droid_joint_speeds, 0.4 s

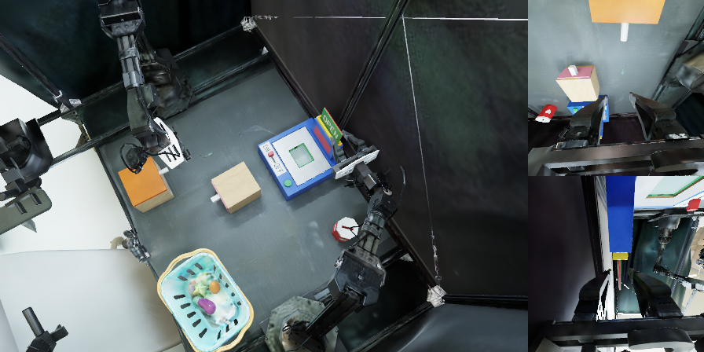R joints -61 25 9 100 58 55, 380 -41 209, 3 98 -17, -100 3 0, 30. L joints -17 -4 13 11 84 69, -39 152 202, 21 1 -98, -4 100 0, 44. Camera -33 -301 1193, 15 26 -95, 86 -50 0

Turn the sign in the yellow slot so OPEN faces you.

[-0.12, -0.10, 0.13, -0.07, 0.11, -0.01, 0.50, 0.00, 0.00, 0.00, 0.00, 0.00, 0.00, 0.26]
